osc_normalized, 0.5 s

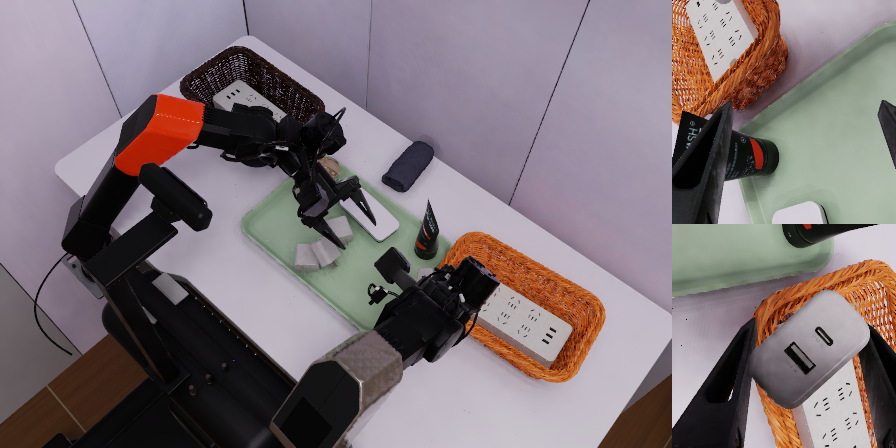R 305 -263 171, 57 50 -65, 80 -19 56, 47. L 299 -113 173, -2 -88 -47, -74 33 -58, 70. Camera -163 -492 1115, 40 37 -84, 68 -74 0

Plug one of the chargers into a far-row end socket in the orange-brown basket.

[0.175, -0.146, 0.004, 0.105, 0.218, -0.520, 0.96, 0.010, 0.101, -0.020, 0.089, 0.204, 0.282, -0.50]
